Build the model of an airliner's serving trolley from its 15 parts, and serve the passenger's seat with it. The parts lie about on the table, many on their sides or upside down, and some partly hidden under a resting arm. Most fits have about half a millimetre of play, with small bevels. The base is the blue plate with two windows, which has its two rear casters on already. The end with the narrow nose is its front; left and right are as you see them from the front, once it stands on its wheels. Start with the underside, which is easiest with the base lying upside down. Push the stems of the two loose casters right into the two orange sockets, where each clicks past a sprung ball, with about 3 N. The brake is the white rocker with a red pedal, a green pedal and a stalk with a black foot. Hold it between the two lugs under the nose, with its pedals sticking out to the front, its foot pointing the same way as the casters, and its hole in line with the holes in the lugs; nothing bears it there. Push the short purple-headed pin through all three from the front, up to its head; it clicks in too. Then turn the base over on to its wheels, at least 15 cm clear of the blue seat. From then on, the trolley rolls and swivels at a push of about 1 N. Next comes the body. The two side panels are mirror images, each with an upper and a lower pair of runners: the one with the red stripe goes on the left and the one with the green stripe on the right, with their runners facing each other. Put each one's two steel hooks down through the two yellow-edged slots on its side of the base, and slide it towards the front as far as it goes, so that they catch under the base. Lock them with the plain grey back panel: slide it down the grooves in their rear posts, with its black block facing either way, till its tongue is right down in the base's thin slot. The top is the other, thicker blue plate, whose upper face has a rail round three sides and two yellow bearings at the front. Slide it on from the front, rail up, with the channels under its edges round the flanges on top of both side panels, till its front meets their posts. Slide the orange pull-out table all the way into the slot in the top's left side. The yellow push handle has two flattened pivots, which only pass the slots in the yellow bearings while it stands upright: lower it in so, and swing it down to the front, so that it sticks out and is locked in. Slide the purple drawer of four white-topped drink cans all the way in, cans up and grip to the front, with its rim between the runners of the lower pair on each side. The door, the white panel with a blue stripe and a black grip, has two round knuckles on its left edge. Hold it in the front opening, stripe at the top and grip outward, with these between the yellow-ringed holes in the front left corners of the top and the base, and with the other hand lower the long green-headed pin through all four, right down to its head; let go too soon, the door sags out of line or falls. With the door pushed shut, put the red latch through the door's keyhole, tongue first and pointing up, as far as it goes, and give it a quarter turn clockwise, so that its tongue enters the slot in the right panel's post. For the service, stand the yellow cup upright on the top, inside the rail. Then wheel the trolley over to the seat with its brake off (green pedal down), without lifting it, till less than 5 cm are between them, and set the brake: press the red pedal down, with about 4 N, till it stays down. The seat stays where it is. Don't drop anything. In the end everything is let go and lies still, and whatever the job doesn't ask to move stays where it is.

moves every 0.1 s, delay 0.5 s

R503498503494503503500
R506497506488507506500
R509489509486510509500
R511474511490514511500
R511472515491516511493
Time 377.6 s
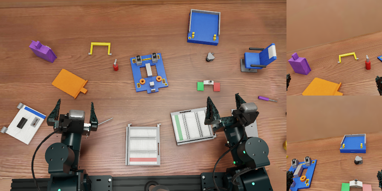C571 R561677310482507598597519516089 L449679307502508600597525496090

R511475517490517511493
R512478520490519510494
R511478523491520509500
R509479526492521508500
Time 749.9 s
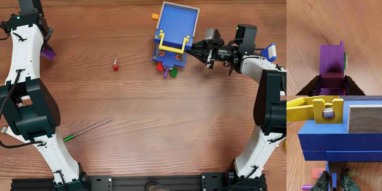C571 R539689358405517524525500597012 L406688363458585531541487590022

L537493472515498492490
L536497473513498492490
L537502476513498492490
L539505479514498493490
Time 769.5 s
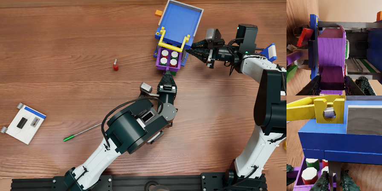C571 R539689358405518525525499597012 L523705343510499600499400499022

L495502501
L496502501
L497501501
L497501501
L498501500
hold
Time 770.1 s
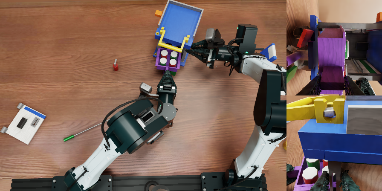C571 R539689358405518525525499597012 L522705344509499600499400499022

hold
hold
hold
L499500497500500500490
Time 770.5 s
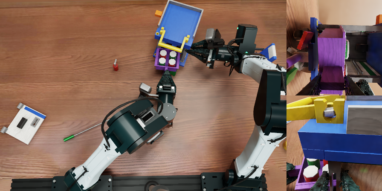C571 R539689358405518524525500597012 L522705344507499600499400499022

L499500494
L498500493
R501501501 L499499491
R501501502 L502498488
R502501502 L505496487500504499490
R502501503501502498490 L509494488501505498490
R502501504501503498490 L513491490502506498490
R502501504501503498490 L515490491502506498490
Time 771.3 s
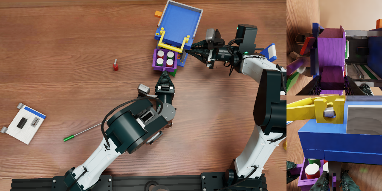C571 R539689358404517524524500597012 L519706343504500600500400500022

R502501504500503498490 L515489491503506498490
R502501504500502498490 L515489491503506498490
R502501504500502498490 L513491493502506498490
R502501504500502498490 L512495494502505499490
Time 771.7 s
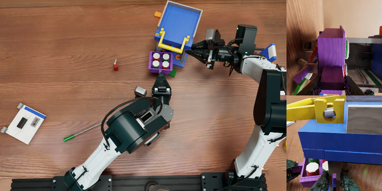C571 R539689357404516523523500597012 L516708342501502600501400502022

R501500504 L508499495501504500490
R501500503 L505500498
R501500503 L503500499
R502500503
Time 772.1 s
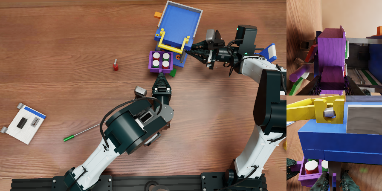C571 R539689357404516523523500597012 L517706342502501600499400501022

R501500503
R501500503
R501500503
R501500503
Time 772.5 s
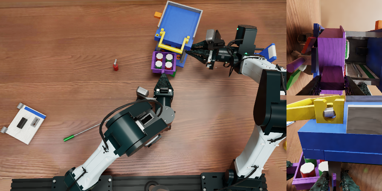C571 R539689357404516523523500597012 L519705341505501600499400501022

R501500503
R501500502
hold
hold
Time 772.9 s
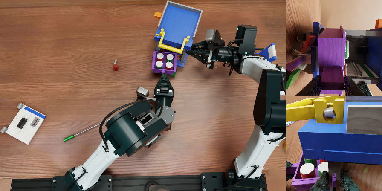C571 R539689357404516523523500597012 L519705341505501600499400501022

hold
hold
hold
hold
R500500502
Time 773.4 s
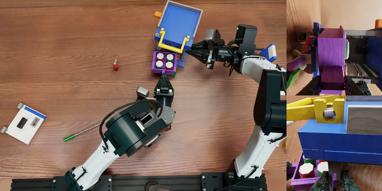C571 R539689357404517524524500597012 L519705341506501600499400501022

R501500503
R503500506
R503500508
R504500509 L500500501
R505501511502496502490 L500500502
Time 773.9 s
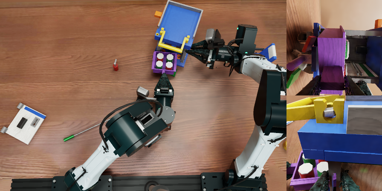C571 R539689358404517524524500597012 L519705341506501600499400501022

R506502512502495503490 L501500504500501500490
R508502513503495504490 L503500505500502500490
R510503512503495505490 L505499506500503500490
R510503512503495505490 L507499508500504500490
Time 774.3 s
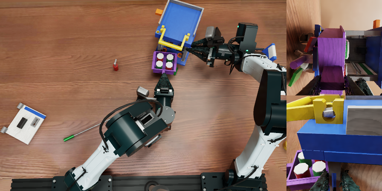C571 R539689360406520526527501596012 L519705341506501600499400501022

R510503512503495505490 L509498509500505500490
R510503511503495505490 L509497511501505500490
R508503507503496506490 L505497510501503499490
R508503506504496506490 L505498511501503500490
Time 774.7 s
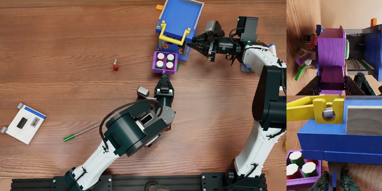C571 R541688365406522525526501597012 L520705340507501600499400501022

R507503505503496506490 L505499511
R506502504503497506490 L504500510500502500490
R505503503503497506490 L504501510500503500490
R505502502502497506490 L504501511500503500490
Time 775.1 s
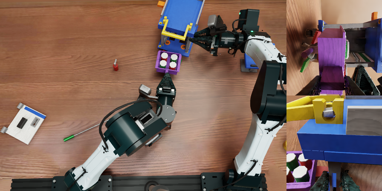C571 R543688369405523523524501597012 L522705341512501599500400501022

R505502502502497506490 L505500511500503500490
R504502501503497506490 L505501511500503500490
R504503500503498506490 L504501509
R504502500502498507490 L502501509
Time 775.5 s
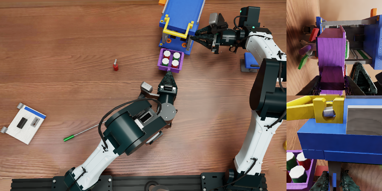C571 R544689371405523522523501597012 L524705343515501599500400501022

R504503499502498507490 L501502508
R503503497501497507490 L500502507
R502502496501497506490 L499503507
R500501496501497505490 L498503507
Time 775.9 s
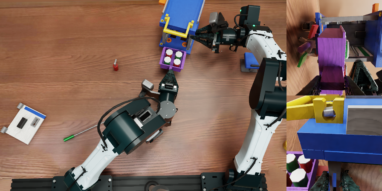C571 R544689372405523522523501597012 L526704344518501598500400501022

R498500498501498503490 L498503506
R498500498 L498504505
R498500499 L499505502
R498500499 L500506501
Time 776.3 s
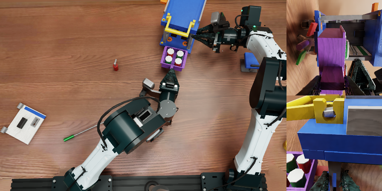C571 R545689372405521522523500597012 L526704345519501598500400501022

L500506500
L500506500
L499507500
L499505500
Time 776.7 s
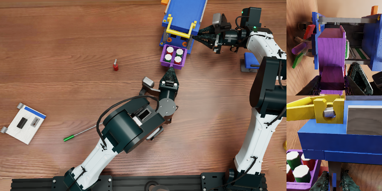C571 R546689372404518521521500598012 L526703346519500598499400500022

L499503500
hold
hold
L499501504500502500490
